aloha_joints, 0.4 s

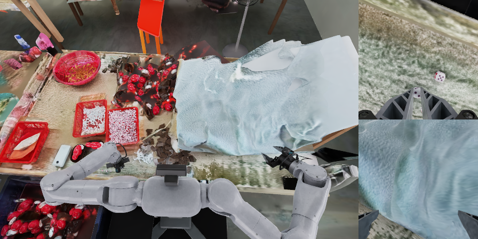R joints -5 40 -3 -97 60 10 63, 255 -508 302, 72 38 -58, 48 -88 2, 78. L joints 66 -2 -27 -113 40 -35 -50, 221 364 17, -9 -3 -100, -34 94 0, 7. Camera -102 -33 1264, 49 1 -87, 3 -100 0
[1.156, -0.027, -0.467, -1.973, 0.702, -0.613, -0.874, 0.09, -0.079, 0.702, -0.055, -1.698, 1.054, 0.169, 1.097, 1.00]

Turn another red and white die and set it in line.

[1.142, 0.036, -0.480, -2.024, 0.553, -0.493, -0.932, 0.00, -0.079, 0.702, -0.055, -1.698, 1.054, 0.169, 1.097, 1.00]
